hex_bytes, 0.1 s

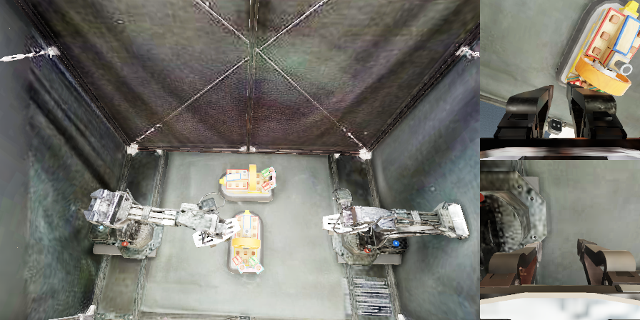R 359 1029 209, 0 100 -1, -100 0 3, 45. L -74 985 168, 2 100 -1, 93 -1 37, 15. Camera 1228, 0 90 44, 100 0 0

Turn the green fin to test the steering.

8008008008008008002618347BF7E57FF7F2823B94
